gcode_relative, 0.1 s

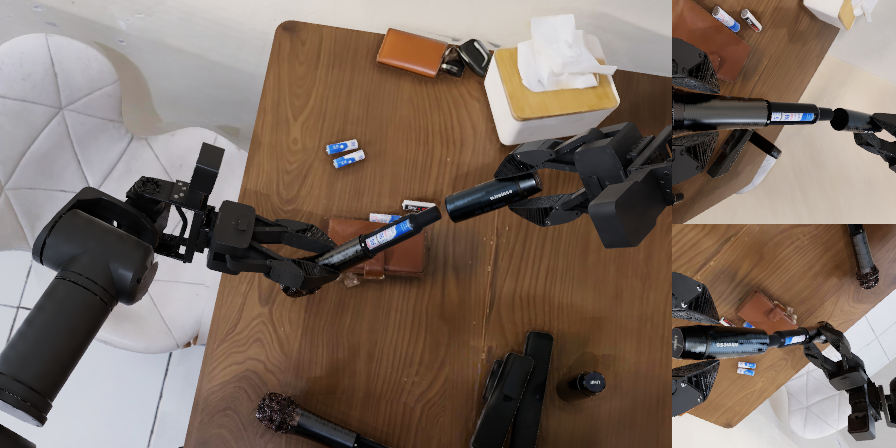R 492 -209 252, 10 61 -79, 70 52 49, 36. L 424 -5 109, -10 -97 -23, -88 -2 48, 38. Camera 177 -31 1041, 31 3 -95, 8 -100 0

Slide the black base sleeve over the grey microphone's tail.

T1 G91 G1 X0.0 Y0.0 Z0.0 A0.0 B0.0 C0.0 S0.0
T2 G91 G1 X0.0 Y0.0 Z0.0 A0.0 B0.0 C0.0 S0.0
